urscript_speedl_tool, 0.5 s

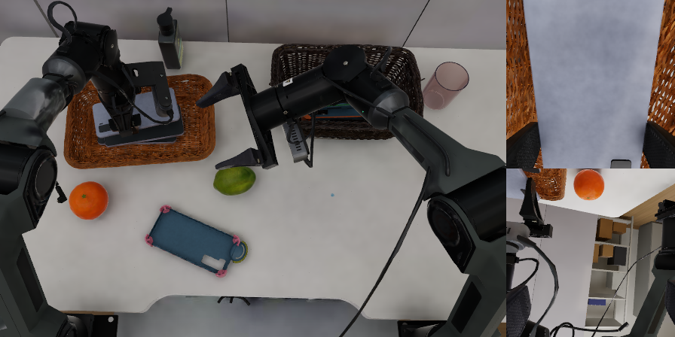R -52 654 302, -87 45 -21, 30 13 -95, 99. L -232 800 414, 0 100 1, 27 1 -96, 75. Camera 907, 1 94 35, 100 -1 0

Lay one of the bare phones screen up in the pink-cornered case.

speedl(in_tool([0.000, 0.000, 0.000, 0.00, 0.00, 0.00]), a=5) # right
rq_move(1) # right
speedl(in_tool([0.007, 0.031, -0.033, 0.00, 0.11, -0.71]), a=5) # left
rq_move(168) # left
